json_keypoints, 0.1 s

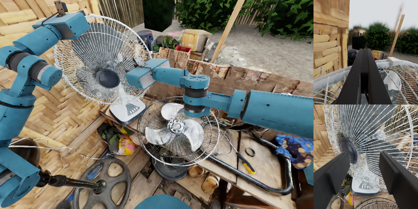R 660 178 487, 57 78 -25, 81 -59 1, 41. L 772 375 658, 99 -8 11, -8 -100 4, 0. Camera 270 4 727, 64 14 -76, 13 -99 -7
{"right": {"points": [591.7, 84.1, 516.4, 635.5, 195.9, 486.3, 685.1, 159.8, 486.8]}, "left": {"points": [652.9, 384.0, 644.7, 771.1, 364.9, 657.9, 772.7, 384.8, 657.1]}}

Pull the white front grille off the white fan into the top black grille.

{"right": {"points": [592.1, 83.7, 516.4, 639.2, 193.2, 486.4, 682.3, 161.8, 486.9]}, "left": {"points": [646.7, 379.5, 646.7, 765.0, 360.0, 657.3, 766.7, 379.9, 656.4]}}
